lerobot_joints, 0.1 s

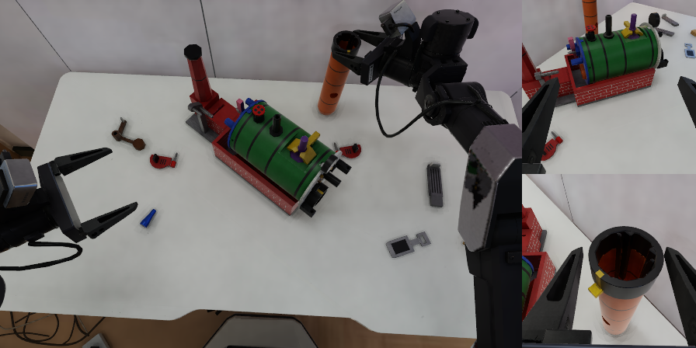R joints 7 156 -131 -2 40 -13, 638 -142 225, 64 73 -26, 75 -66 1, 66. L joints 10 96 -24 -55 -65 16, 320 230 275, 55 -82 -14, -83 -56 0, 97. Camera 146 11 729, 39 1 -92, 4 -100 0
{"right_j1.pos": 7.4, "right_j2.pos": 155.5, "right_j3.pos": -131.4, "right_j4.pos": -2.4, "right_j5.pos": 40.1, "right_j6.pos": -13.3, "right_grip.pos": 68, "left_j1.pos": 9.6, "left_j2.pos": 96.1, "left_j3.pos": -23.5, "left_j4.pos": -54.8, "left_j5.pos": -64.7, "left_j6.pos": 15.6, "left_grip.pos": 99}

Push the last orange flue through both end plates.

{"right_j1.pos": 7.3, "right_j2.pos": 155.0, "right_j3.pos": -129.9, "right_j4.pos": -4.0, "right_j5.pos": 39.9, "right_j6.pos": -12.6, "right_grip.pos": 25, "left_j1.pos": 9.6, "left_j2.pos": 96.1, "left_j3.pos": -23.5, "left_j4.pos": -54.8, "left_j5.pos": -64.7, "left_j6.pos": 15.6, "left_grip.pos": 100}
